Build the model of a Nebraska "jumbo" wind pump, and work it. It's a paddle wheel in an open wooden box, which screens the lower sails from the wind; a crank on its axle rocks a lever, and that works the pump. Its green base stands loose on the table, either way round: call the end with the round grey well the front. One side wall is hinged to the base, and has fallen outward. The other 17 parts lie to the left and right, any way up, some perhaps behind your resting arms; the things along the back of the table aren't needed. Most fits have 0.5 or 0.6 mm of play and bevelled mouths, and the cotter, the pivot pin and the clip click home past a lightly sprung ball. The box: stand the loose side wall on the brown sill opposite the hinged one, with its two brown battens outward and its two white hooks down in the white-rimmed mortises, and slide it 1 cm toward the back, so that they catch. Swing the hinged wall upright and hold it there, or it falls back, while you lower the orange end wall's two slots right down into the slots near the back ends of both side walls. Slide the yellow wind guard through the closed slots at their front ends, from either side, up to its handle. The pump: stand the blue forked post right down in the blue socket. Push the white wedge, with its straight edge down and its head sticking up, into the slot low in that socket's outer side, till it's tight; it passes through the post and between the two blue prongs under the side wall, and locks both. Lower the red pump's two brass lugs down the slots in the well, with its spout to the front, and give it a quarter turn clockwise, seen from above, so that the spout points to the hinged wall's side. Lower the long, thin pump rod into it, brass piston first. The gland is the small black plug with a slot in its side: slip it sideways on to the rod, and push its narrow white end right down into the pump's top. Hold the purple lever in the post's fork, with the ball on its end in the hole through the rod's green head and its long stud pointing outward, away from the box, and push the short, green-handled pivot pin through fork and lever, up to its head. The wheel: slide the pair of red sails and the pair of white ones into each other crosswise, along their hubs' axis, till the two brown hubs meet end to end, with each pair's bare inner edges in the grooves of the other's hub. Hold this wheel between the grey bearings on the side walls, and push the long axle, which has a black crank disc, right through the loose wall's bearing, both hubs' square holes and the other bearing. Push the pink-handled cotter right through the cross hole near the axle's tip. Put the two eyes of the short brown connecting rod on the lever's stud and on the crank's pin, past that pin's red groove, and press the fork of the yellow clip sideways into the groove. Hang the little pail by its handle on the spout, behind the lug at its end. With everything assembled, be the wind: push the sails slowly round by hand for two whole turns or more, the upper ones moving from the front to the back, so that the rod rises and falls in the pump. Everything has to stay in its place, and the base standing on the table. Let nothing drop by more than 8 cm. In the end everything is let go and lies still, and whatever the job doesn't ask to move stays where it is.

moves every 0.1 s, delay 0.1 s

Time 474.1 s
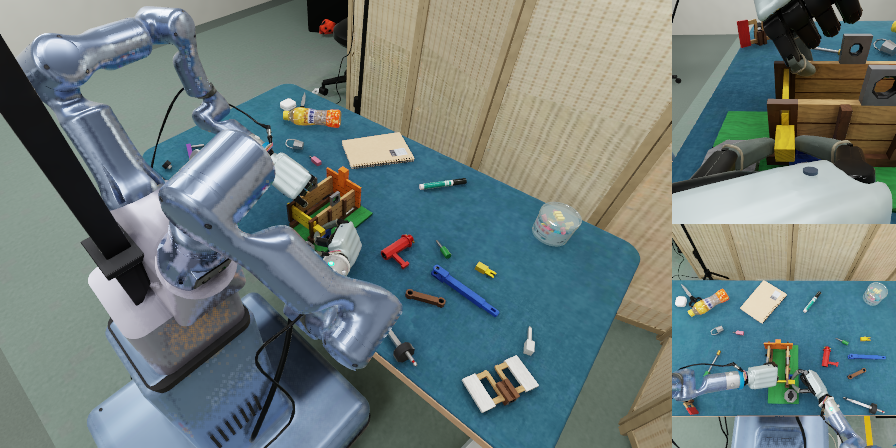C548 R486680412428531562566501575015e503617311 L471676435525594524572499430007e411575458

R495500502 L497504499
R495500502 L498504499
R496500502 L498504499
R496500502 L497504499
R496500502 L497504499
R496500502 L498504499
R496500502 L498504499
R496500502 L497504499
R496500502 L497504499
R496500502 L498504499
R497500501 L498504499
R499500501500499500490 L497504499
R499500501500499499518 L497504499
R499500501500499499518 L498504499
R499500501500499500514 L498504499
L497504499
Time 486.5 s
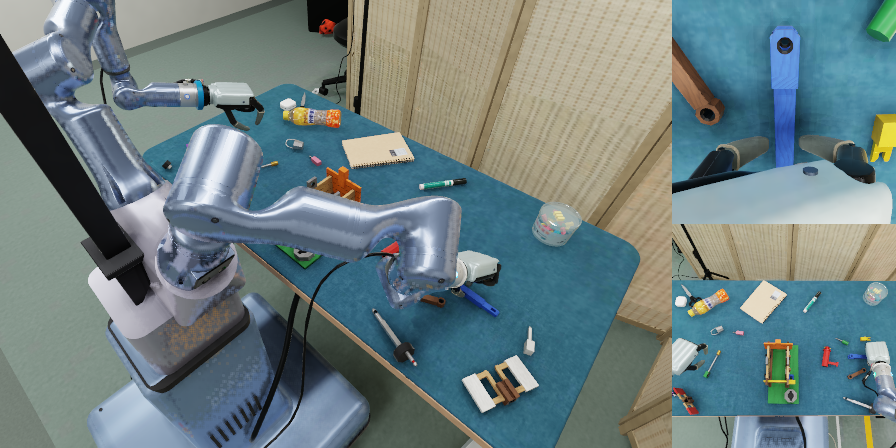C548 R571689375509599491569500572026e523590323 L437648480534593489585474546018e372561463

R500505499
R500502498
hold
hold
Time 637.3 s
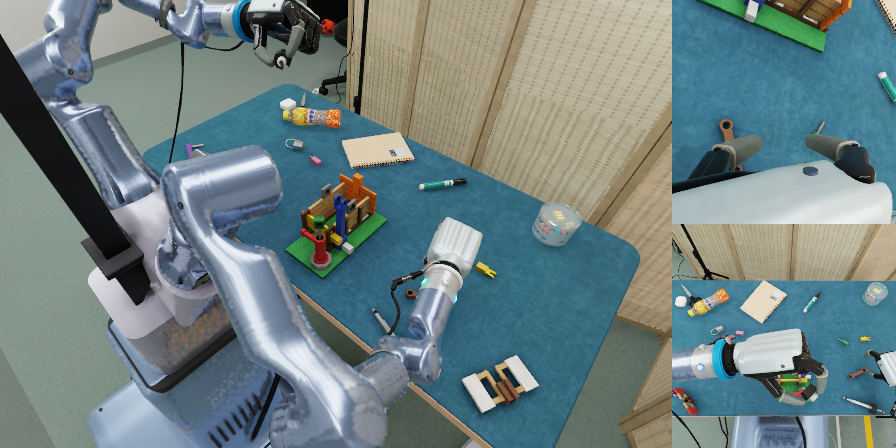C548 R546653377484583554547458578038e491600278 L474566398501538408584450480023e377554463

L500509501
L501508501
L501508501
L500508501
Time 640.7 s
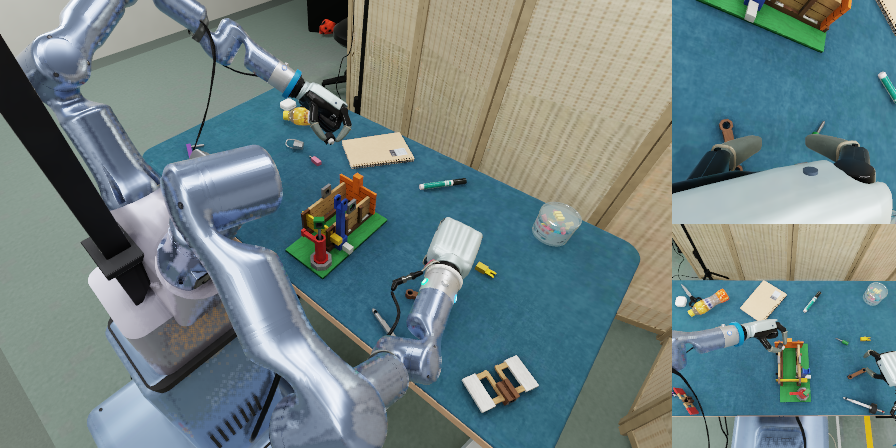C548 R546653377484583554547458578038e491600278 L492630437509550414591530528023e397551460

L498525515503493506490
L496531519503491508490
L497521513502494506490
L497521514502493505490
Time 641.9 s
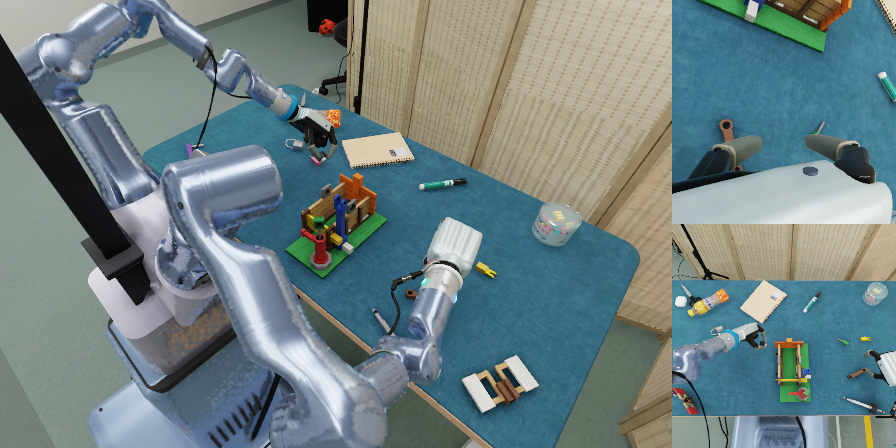C548 R546653377484583554547458578038e491600278 L486658457522566428569541559023e394569464

L491522518506490502490
L487526521507488503490
L486526521508488502490
L487524521509488501490
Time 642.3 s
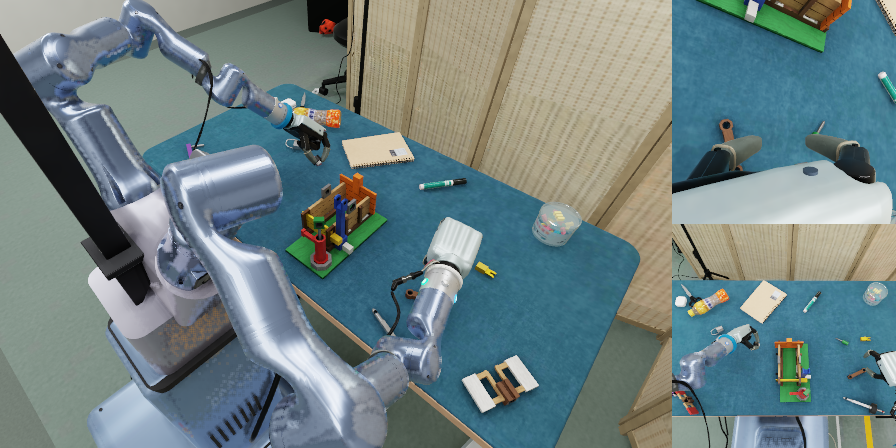C548 R546653377484583554547458578038e491600278 L482667465530574440558536573023e390579463

L488520516507491501490
L488517515509490498490
L488517518512488495490
L484519515513487494490
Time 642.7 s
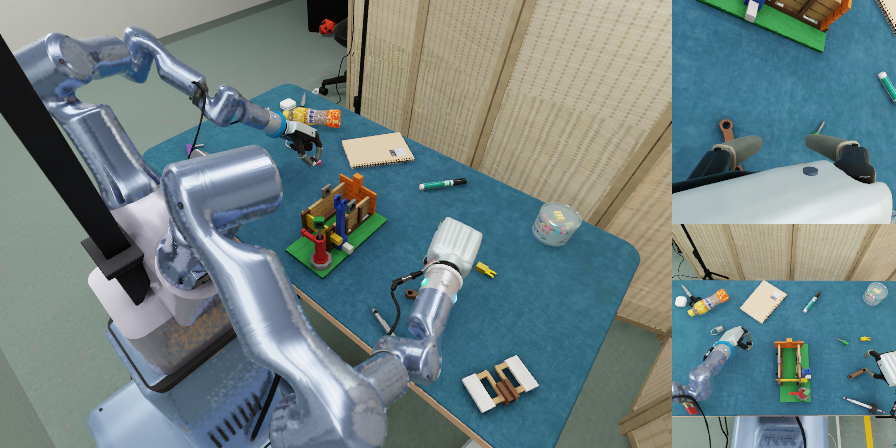C548 R546653377484583554547458578038e491600278 L476675474543581459545520587023e385595458

L486516510513488492490
L490519502511492492490
L492523498507495494490
L494521497505497495490
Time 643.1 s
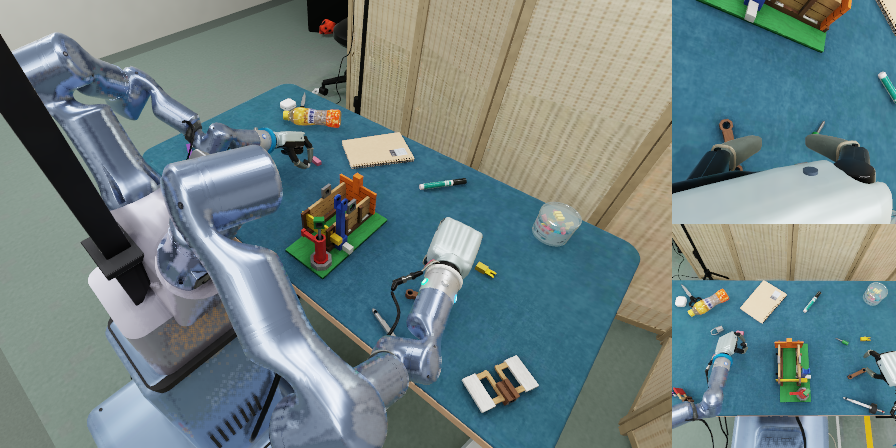C548 R546653377484583554547458578038e491600278 L473682476555580476537503593022e381609450

L495515498504497496490
L497512499502498498490
L499510499
L500508500
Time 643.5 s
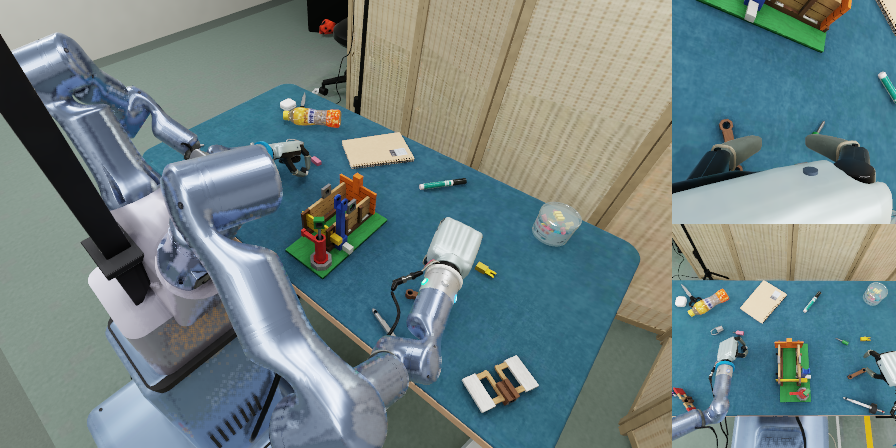C548 R546653377484583554547458578038e491600278 L472686476557579479535499594022e381615446

L500508499
L500507500
L500507499e507500501
L501505500e507498502
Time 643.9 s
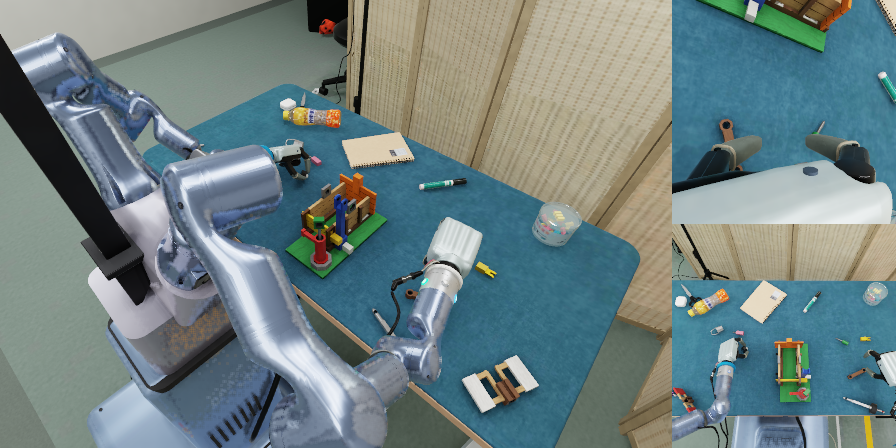C548 R546653377484583554547458578038e491600278 L472690475558579479535500594022e382616445

L501502500
hold
hold
hold
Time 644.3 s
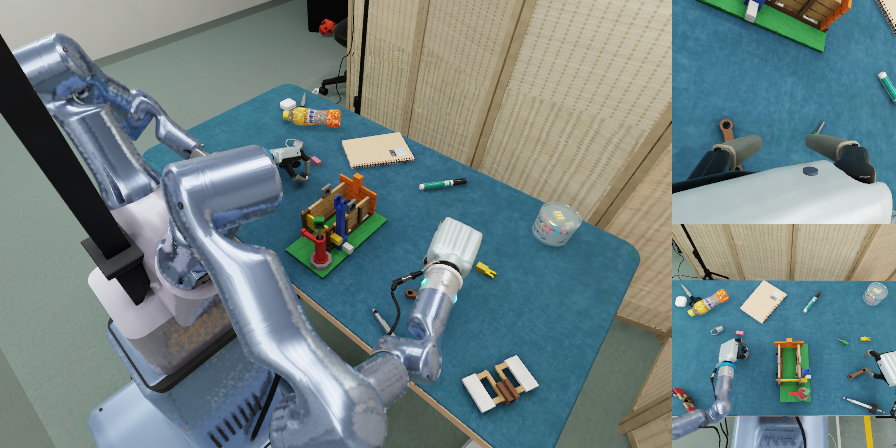C548 R546653377484583554547458578038e491600278 L472690476557579479535499594022e383615445

hold
L501499501500500500522
L501500500500500500522
L500500500500500500518
L500500501500500500505
hold
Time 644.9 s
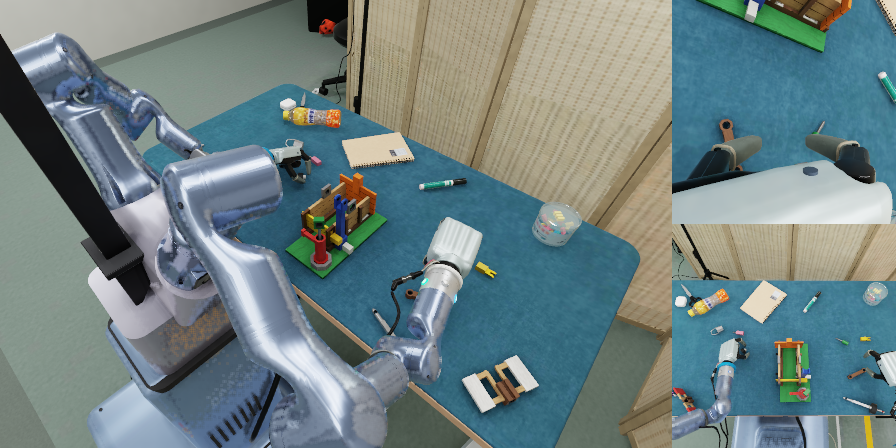C548 R546653377484583554547458578038e491600278 L472690476557579479535499594034e383615445

hold
hold
L496494502
L491488503
L487485505
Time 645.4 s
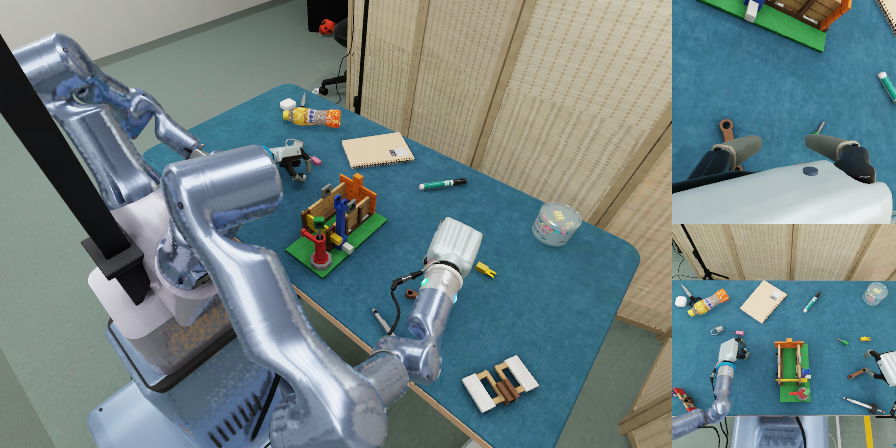C548 R546653377484583554547458578038e491600278 L471687476558579479536499593034e381614446

L486486506
L491492504
L495498502
L498501500
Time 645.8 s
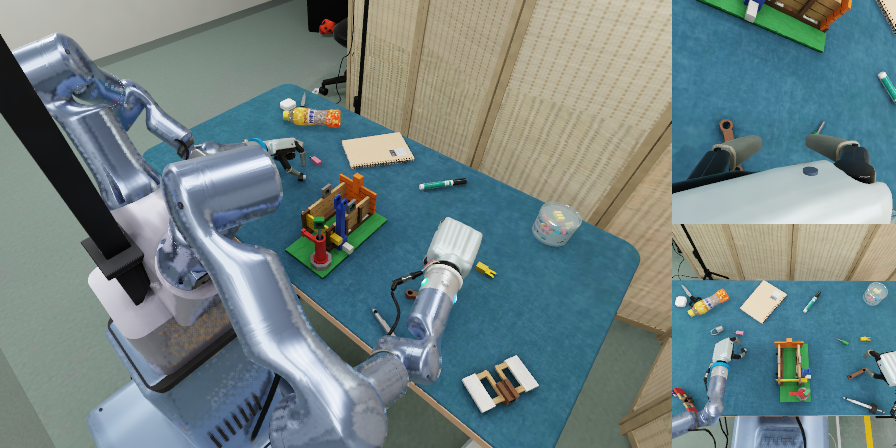C548 R546653377484583554547458578038e491600278 L468684477558579479535499594034e378612448

hold
L498501500
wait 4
L498500501501494504505
L495499502502488507505
L499496499501486507500
L499497498500485508500
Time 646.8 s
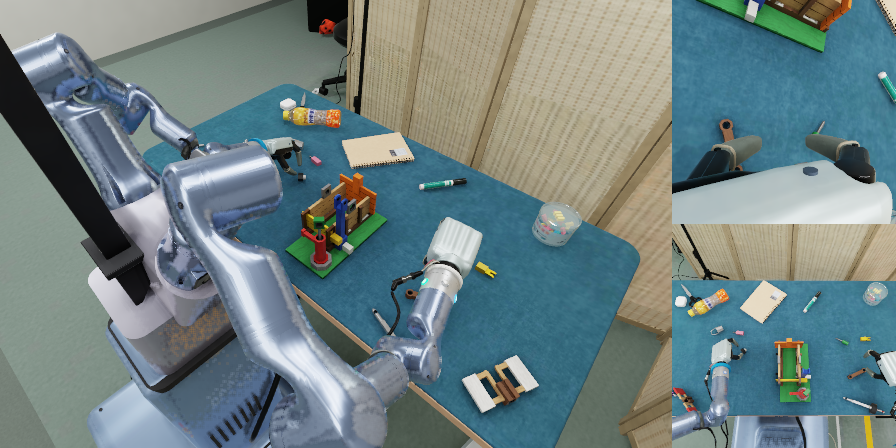C548 R546653377484583554547458578038e491600278 L465684479552585489522500598035e382613447

L501497498500491504500
L503498496
hold
L502500499e504497502
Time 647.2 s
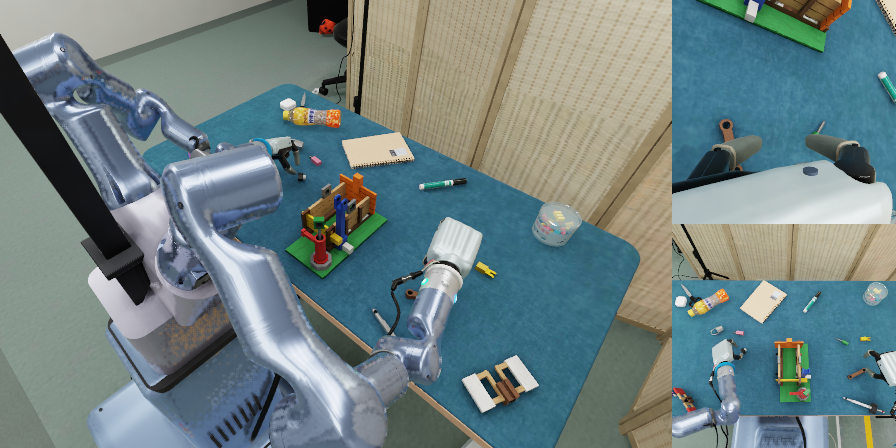C548 R546653377484583554547458578038e491600278 L465683478549587493514500599035e387615445

L502500499e504497502
L502499500
hold
hold
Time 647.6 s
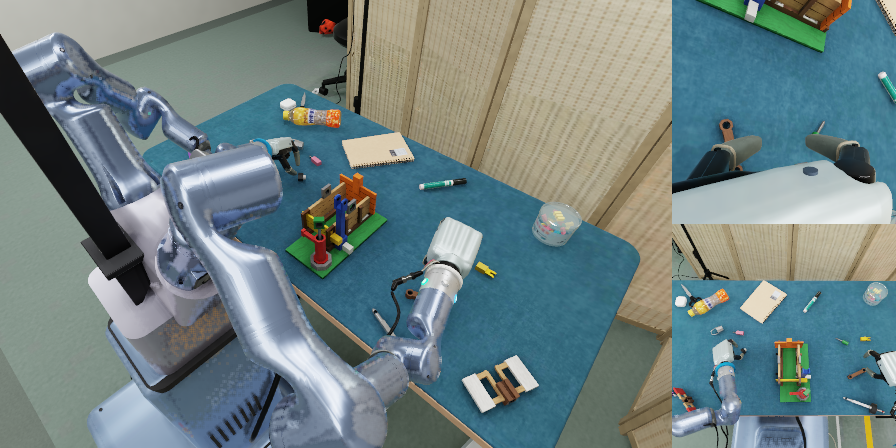C548 R546653377484583554547458578038e491600278 L465683478549587493514500599035e388615446

hold
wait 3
L501506500
L502512500
L503512498
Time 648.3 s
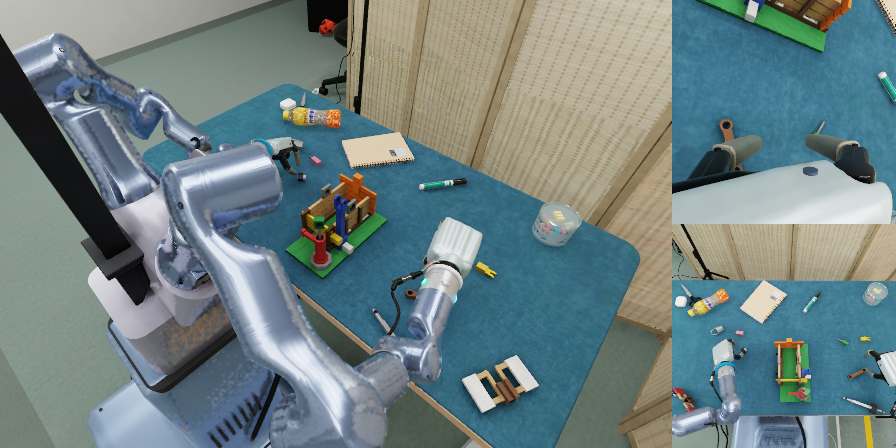C548 R546653377484583554547458578038e491600278 L465685479549587493514500599035e389615445

L505509497
L505507497e510499500
L505507497e511498501
L504507498
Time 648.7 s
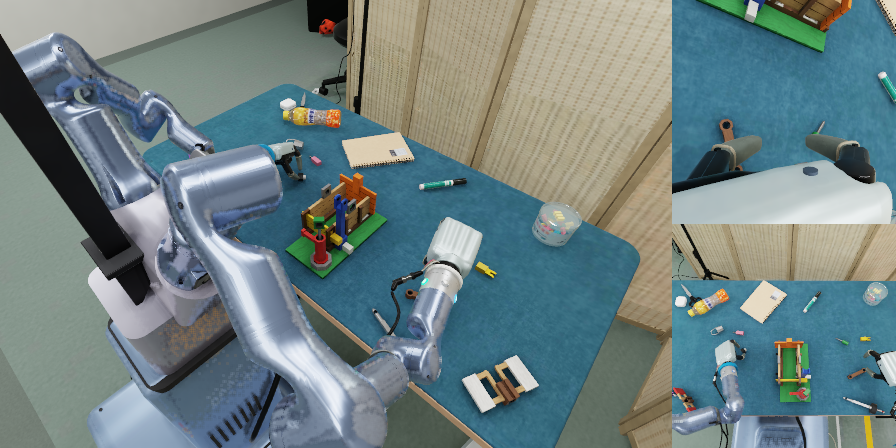C548 R546653377484583554547458578038e491600278 L467689478550587493514500599036e391616444

L503507499
L504508497
L503504498
L502501498e505498501
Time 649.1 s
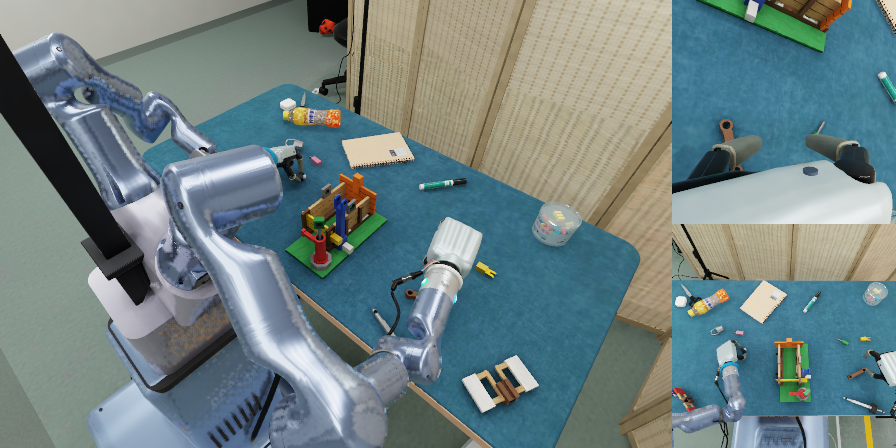C548 R546653377484583554547458578038e491600278 L467691478549587493514500599036e393616444

L501500498e504497502
hold
hold
L501500500500500500462
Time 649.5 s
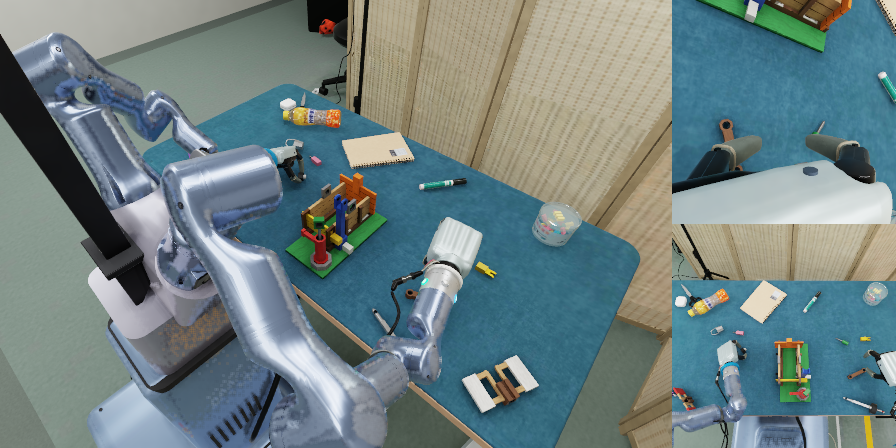C548 R546653377484583554547458578038e491600278 L468691478549587493514500599030e394615444

L500500500500500500462
L500500500500500500481
L500500499500500500481
L500500500500500500481
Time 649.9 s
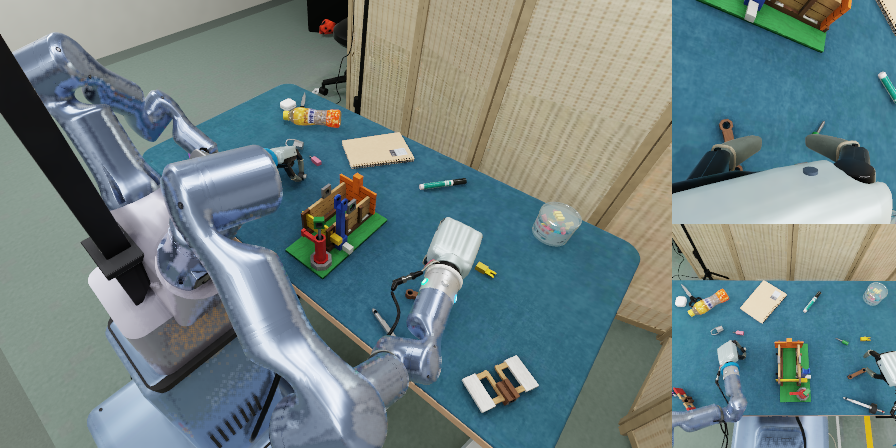C548 R546653377484583554547458578038e491600278 L468690477549587492515500599024e394614445

L500485500
L500470500
L500476503
L500491503
hold
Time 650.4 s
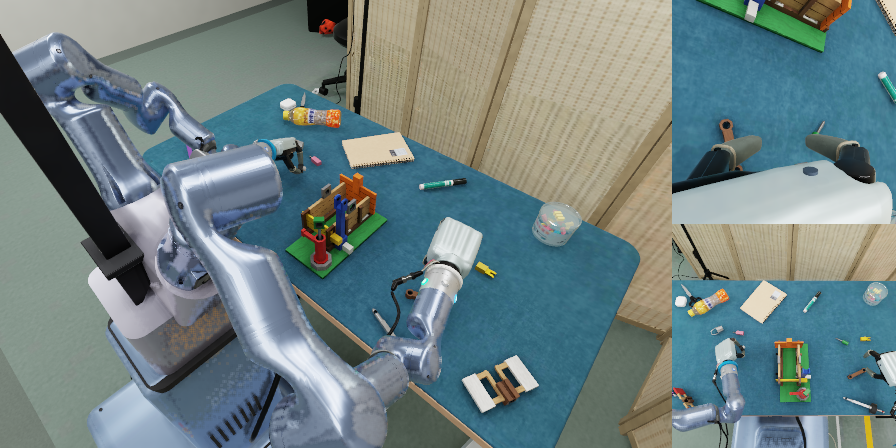C548 R546653377484583554547458578038e491600278 L468684478549587493514500599024e393612448

hold
hold
L488479502
L476458504
L476462505506504500490
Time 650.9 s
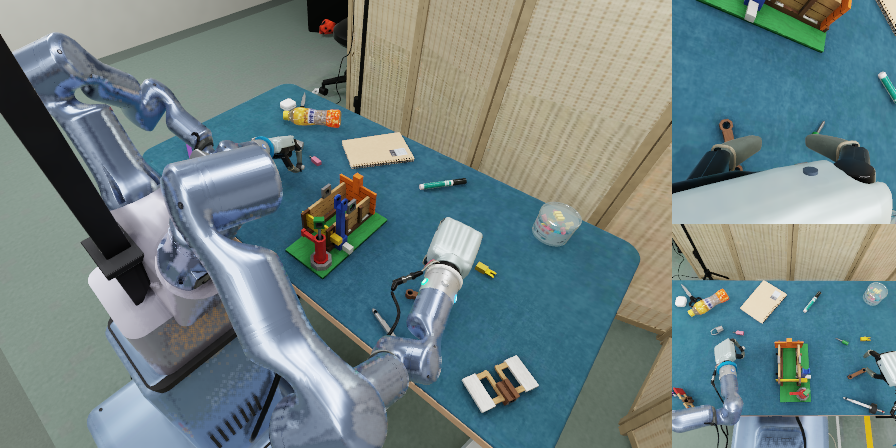C548 R546653377484583554547458578038e491600278 L463674477549587493517499599024e389609450

L483477499512509501490
L488490490514513502490
L490493489514514502490
L491495489514514502490
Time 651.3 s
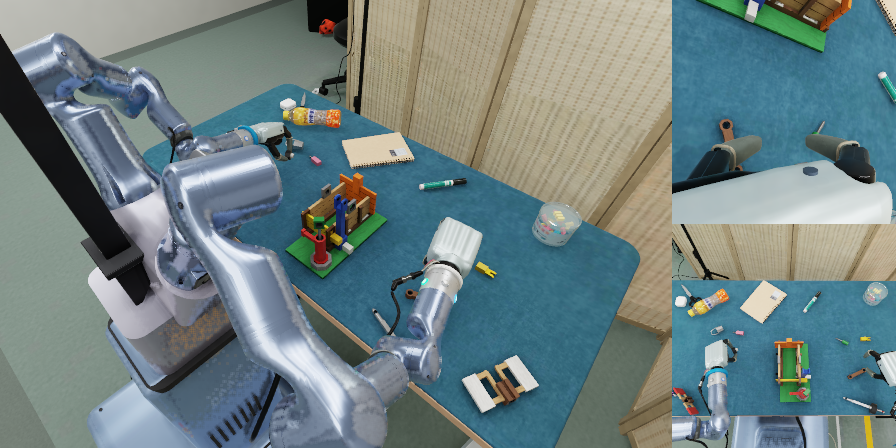C548 R546653377484583554547458578038e491600278 L459669474547588501534481592024e383606453

L492494489514513501490
L492495488514513501490
L493496488515513502490
L494496487515514502490
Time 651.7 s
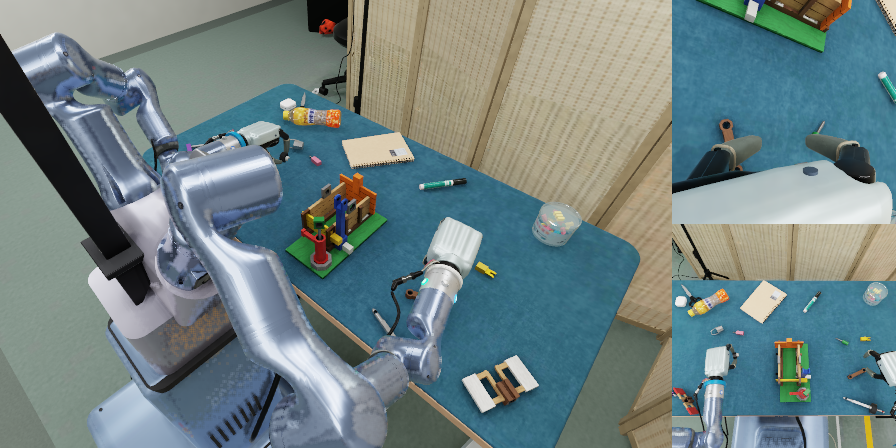C548 R546653377484583554547458578038e491600278 L457667468546588510552464578024e380606453

L495497485514514501490
L495497485514514501490
L496497485514514502490
L498497483514514502490
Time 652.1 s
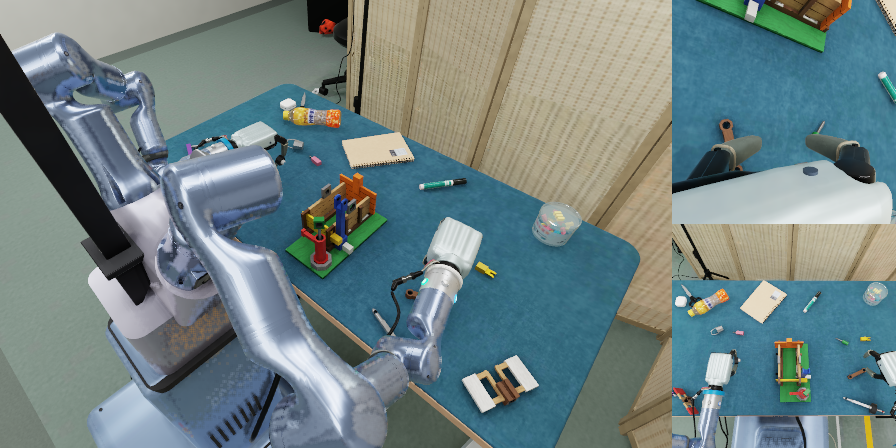C548 R546653377484583554547458578038e491600278 L455665462547587518566452558024e380607452

L499497482515514501490
L500497481515514501490
L500497481514514501490
L502497480514514501490
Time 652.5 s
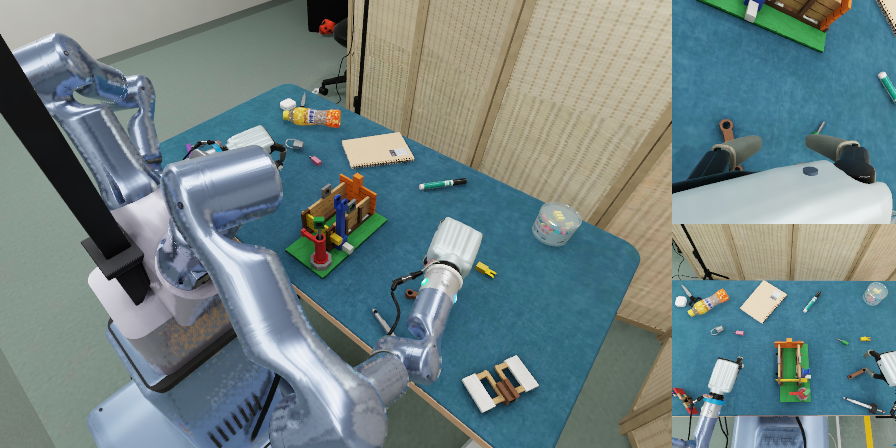C548 R546653377484583554547458578038e491600278 L455664455549583527576444533024e381608452

L502497479514514501490
L503497478514515501490
L504497478514515501490
L505498477514515501490
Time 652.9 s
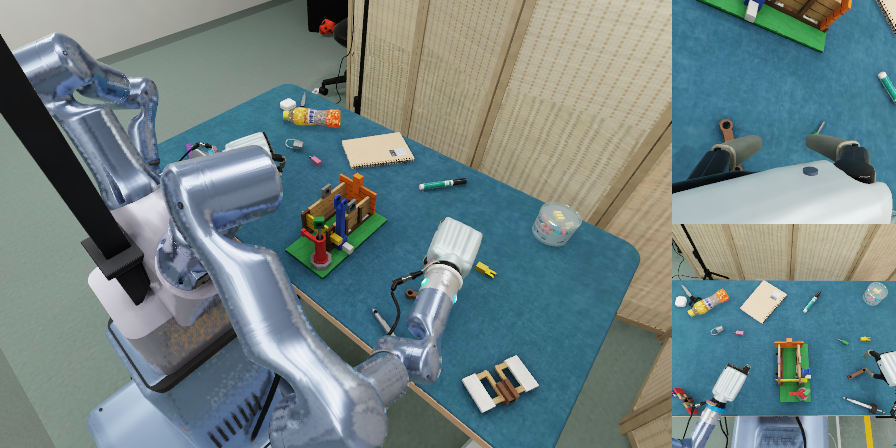C548 R546653377484583554547458578038e491600278 L456663447554578533581442505024e384608452

L505498476514515502490
L506497475514514502490
L507497475514515501490
L507498475513515501490
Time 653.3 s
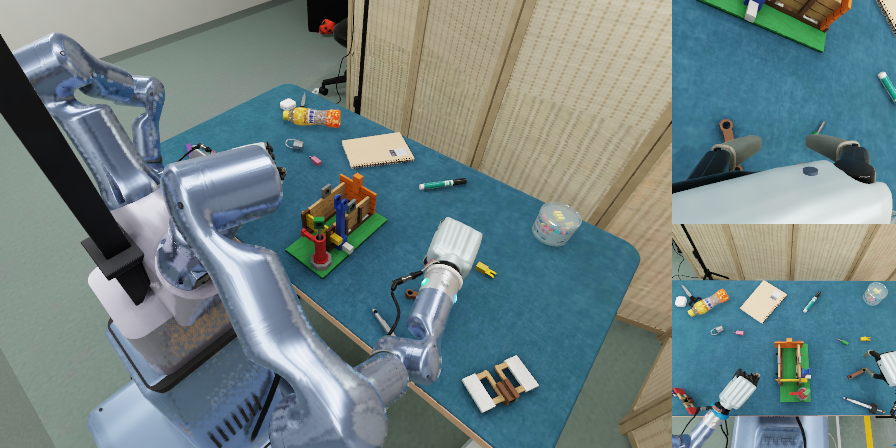C548 R546653377484583554547458578038e491600278 L458662439558572537581445480024e387607452

L507499474514515502490e509494503
L508499473514515502490
L509499473513515501490
L509499472513515501490
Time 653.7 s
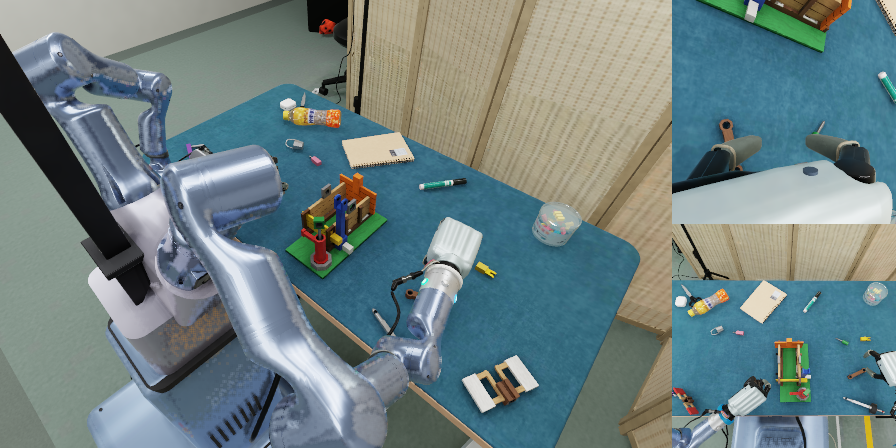C548 R546653377484583554547458578038e491600278 L461662429564566539576453454024e392604453

L510499471514515502490
L511499471514515502490
L511499471514515502490
L511500470514515502490
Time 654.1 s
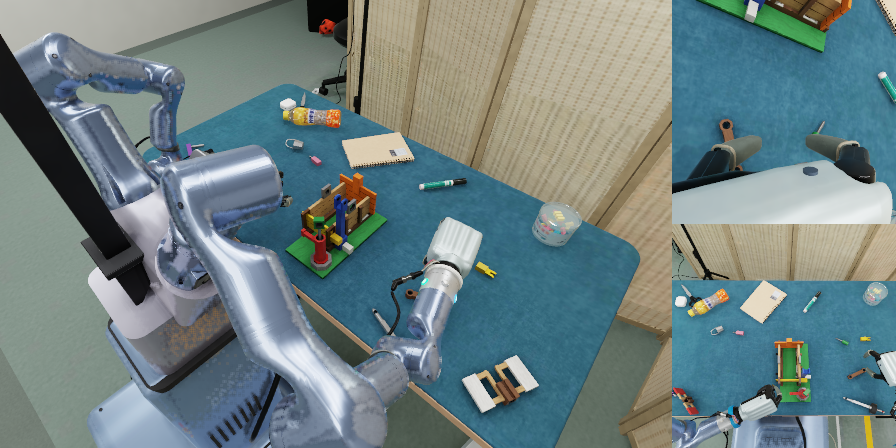C548 R546653377484583554547458578038e491600278 L465661418571560538565467432024e401600454

L512500469514515502490
L513500468514515502490
L514500469514514502490
L513501471512513501490
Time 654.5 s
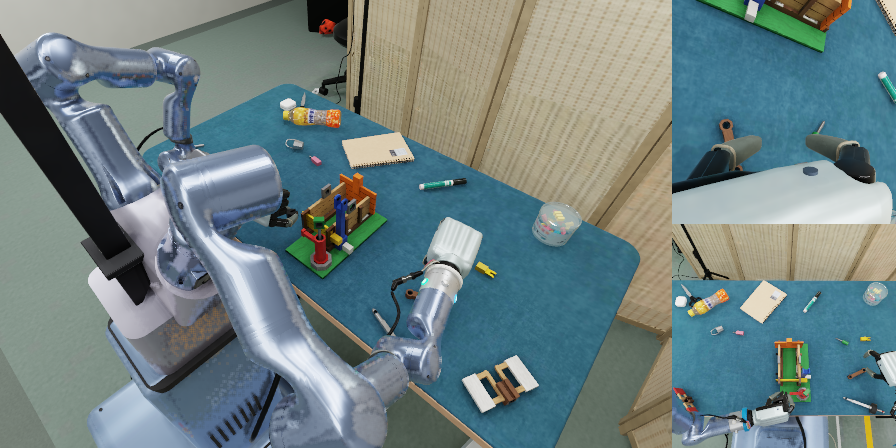C548 R546653377484583554547458578038e491600278 L471661406577554535550485415024e412594452

L512501476510511501490
L510501481509509501490
L506501487505506501490
L507502492503504501490
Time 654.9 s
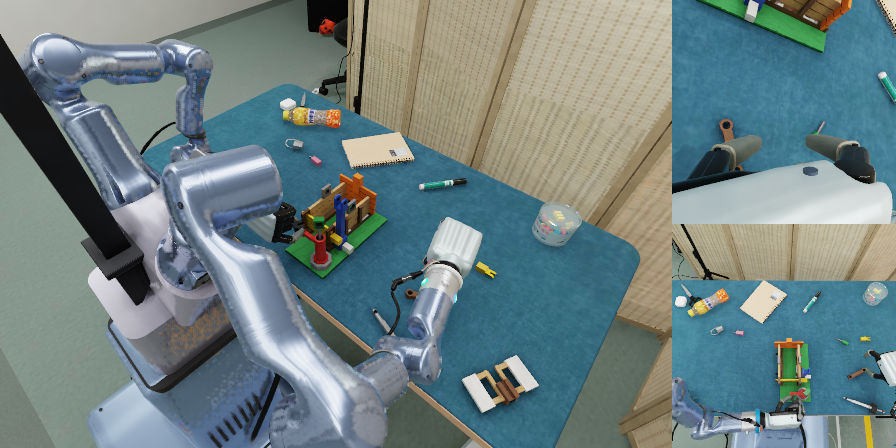C548 R546653377484583554547458578038e491600278 L474662398580551531539495408024e419589450

L508503495503503501490
L509502495503503500490e504496498
L507502495503502500490e502498499
L506501496503502500490
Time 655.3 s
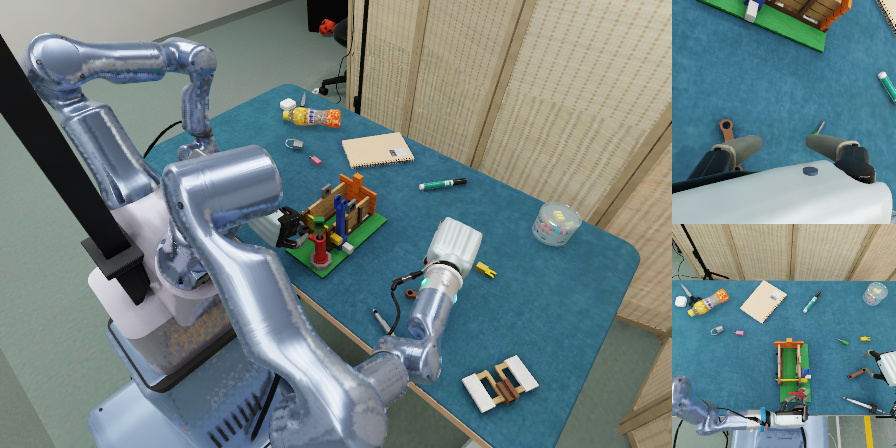C548 R546653377484583554547458578038e491600278 L478663396581550530535500406024e422587448

L506502497502502500490
L507502497502502500490
L505502497
L502501498
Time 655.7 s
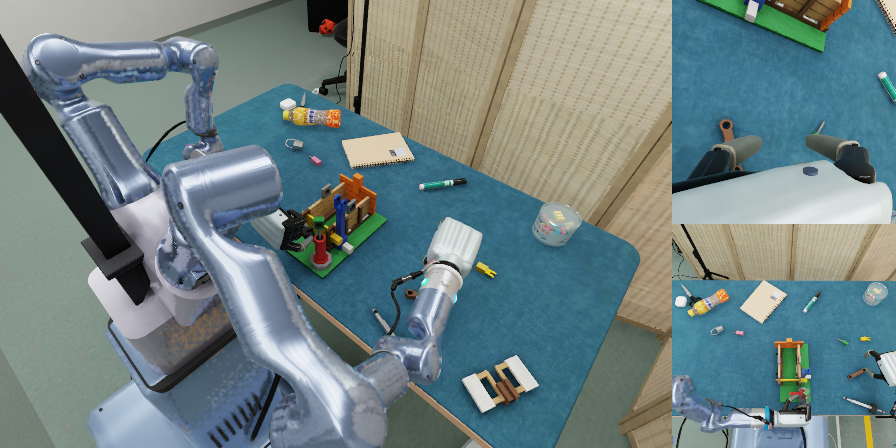C548 R546653377484583554547458578038e491600278 L480663395582549530533502406024e423587447

hold
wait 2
L501501499500501501490
L502501499500501502490
L502500500
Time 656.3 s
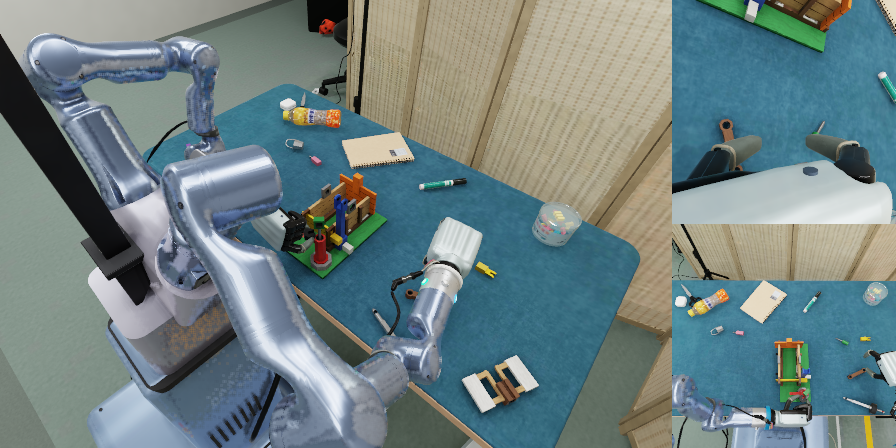C548 R546653377484583554547458578038e491600278 L480663394581551529532502405024e424586447

hold
hold
hold
L504500502
L508500503
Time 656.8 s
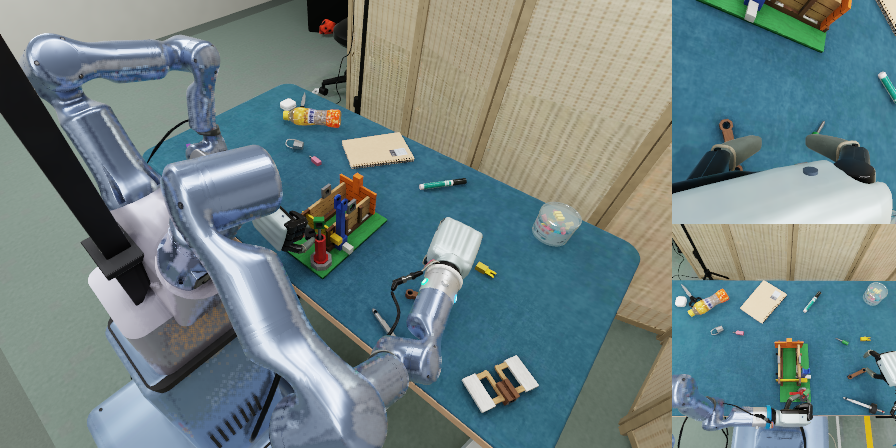C548 R546653377484583554547458578038e491600278 L481663394581551529533502405024e425585447

L510499504
L508499503
L507500503
L507500503
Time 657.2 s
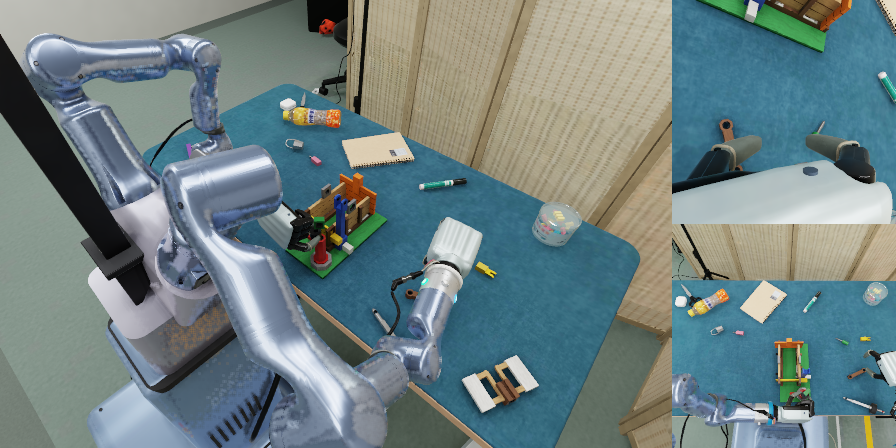C548 R546653377484583554547458578038e491600278 L484663396581551529533502405024e425585446

L507500503
L506500502
L504500501
hold
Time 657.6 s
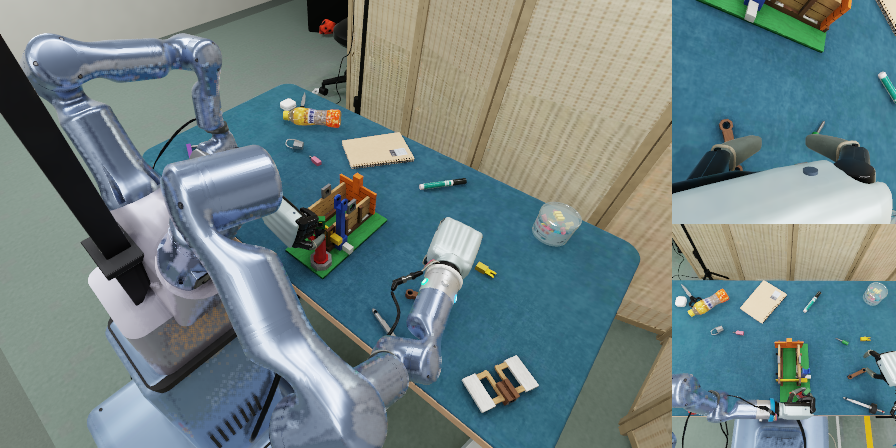C548 R546653377484583554547458578038e491600278 L486663397581551529533502406024e426584446

hold
hold
L499502498
L498504496501501499490
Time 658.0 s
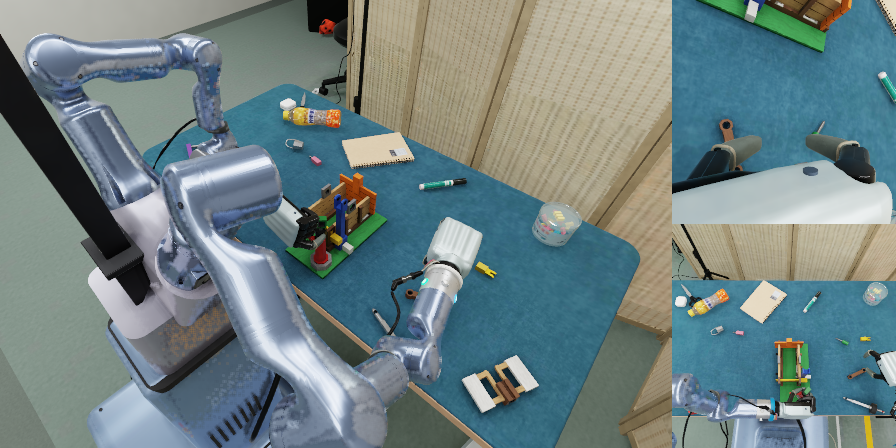C548 R546653377484583554547458578038e491600278 L486663396581550529532503405024e426585446

L498503497
L498503499
L498502499
L497502499
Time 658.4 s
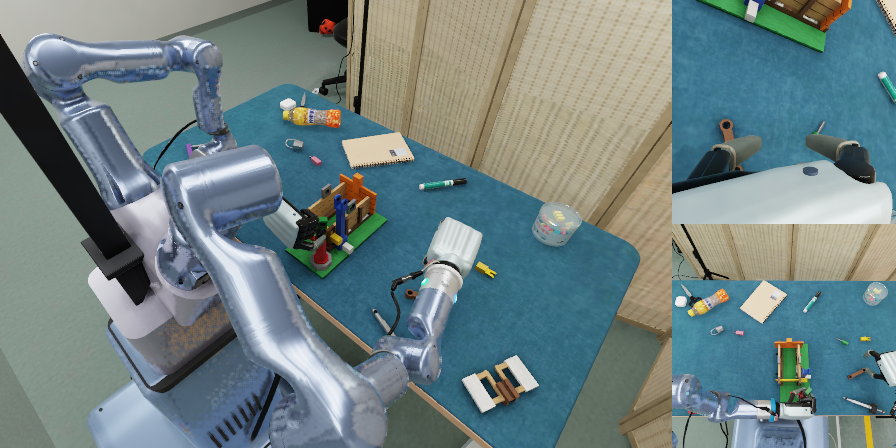C548 R546653377484583554547458578038e491600278 L486664396582550529532503405024e426585445

L497503499
L497503499
L498502499
L498502499
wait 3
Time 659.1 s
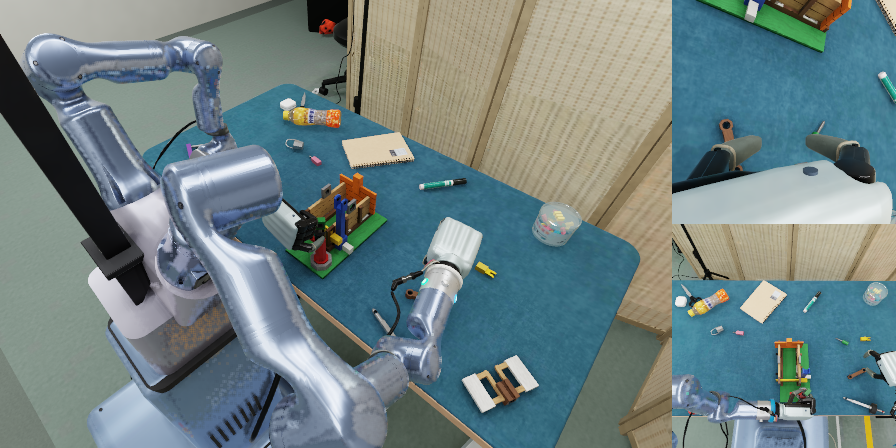C548 R546653377484583554547458578038e491600278 L486664396582550529532503405024e426586445

hold
L501499500
L501498501
L501498501
hold
L502499501
L502499501
L502499501
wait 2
L500501500
L500504500
L500506500
L499507500499499500490
L498506500
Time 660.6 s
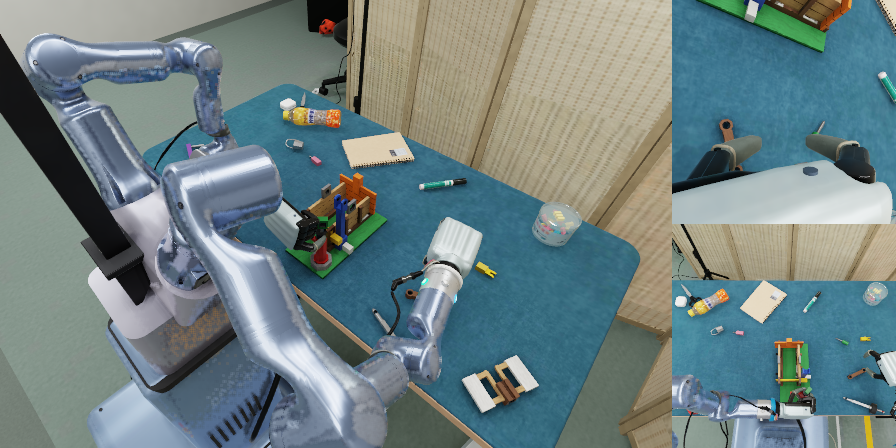C548 R546653377484583554547458578038e491600278 L487665396582549529532502405024e426586445

L497505499
L497505499
L497505499
L497505499
L497505499
L497505499
L497505499
L497505499
L497505499
L497505499
L497505499
L497505499
L496503499501500501490
L495501499501499500490
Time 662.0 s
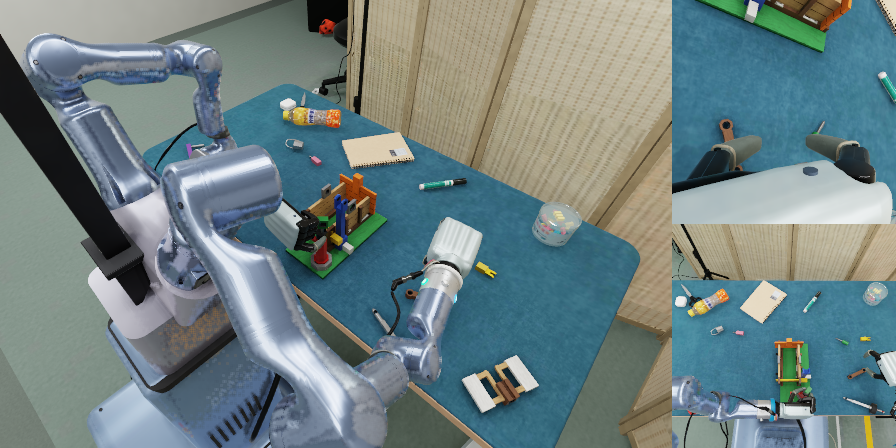C548 R546653377484583554547458578038e491600278 L486665396583548530532502405024e426587445

L498501500
L503501501
L502501500
L499501498
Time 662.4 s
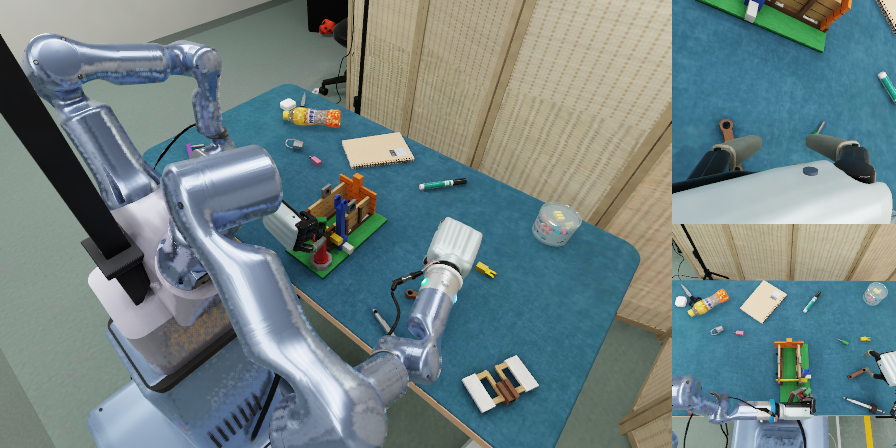C548 R546653377484583554547458578038e491600278 L486665396582548530533503406024e425587445

L498501500
L499501503
L497501502
L496501501
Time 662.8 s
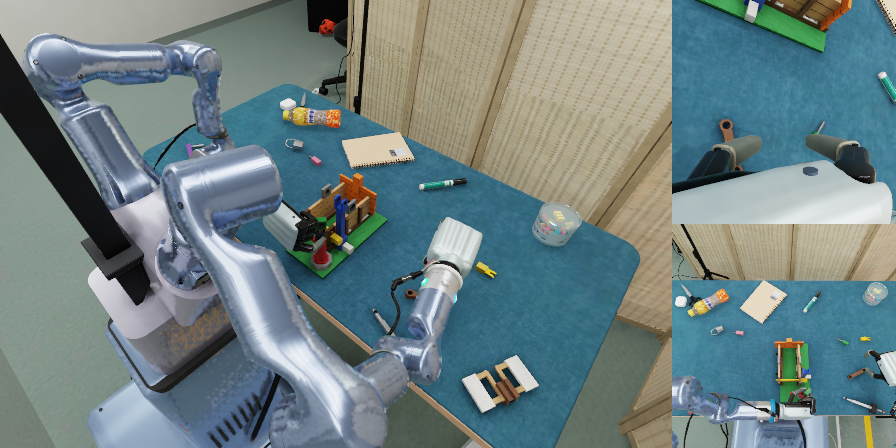C548 R546653377484583554547458578038e491600278 L486665396582548530533503406024e425587445

L497501498
L500501496
L503501498
L505501500
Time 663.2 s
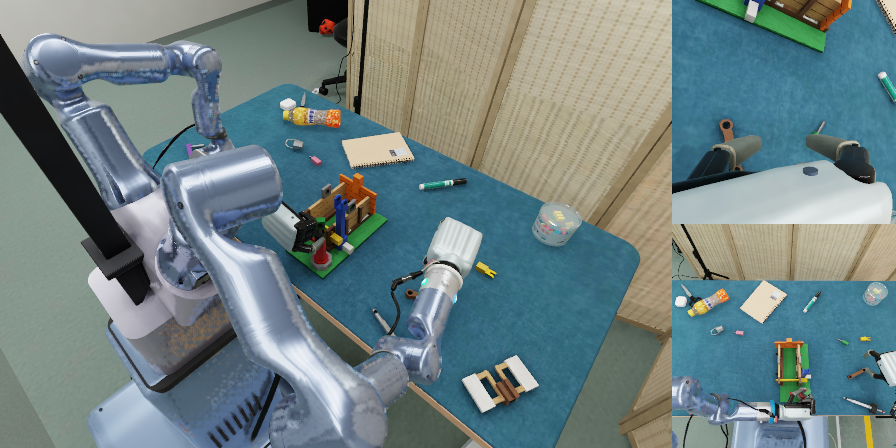C548 R546653377484583554547458578038e491600278 L486665396582548530533503406024e425588445

L502501502
L499501504
L498503502
L498505499
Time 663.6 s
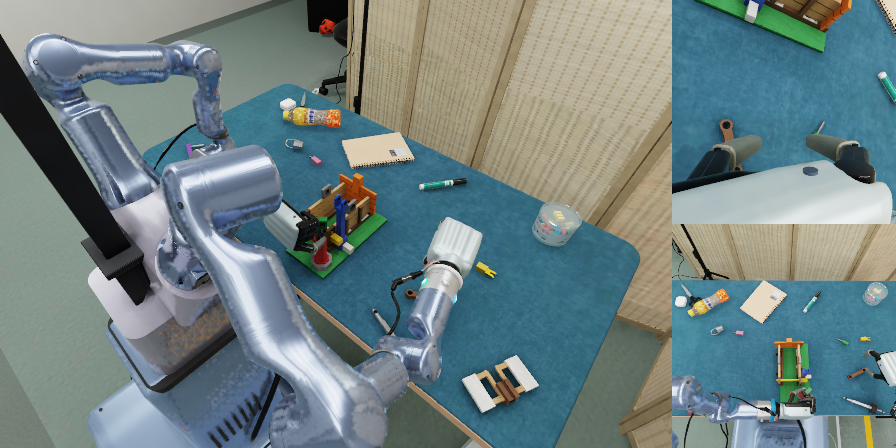C548 R546653377484583554547458578038e491600278 L486665397582548530533503406024e425588445

L498505498
L498503499
L499502501
L499502501
